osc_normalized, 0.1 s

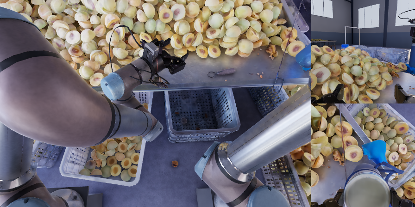R 549 -716 260, 1 5 -100, -59 -81 -5, 78. L 539 -124 207, 63 -76 -18, -77 -64 0, 87. Camera 75 -2 760, 40 -4 -92, -5 -100 3

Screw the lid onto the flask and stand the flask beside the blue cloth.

[-0.007, 0.008, -0.100, 0.000, 0.000, 0.000, 0.13, 0.000, 0.000, 0.000, 0.000, 0.000, 0.000, -1.00]
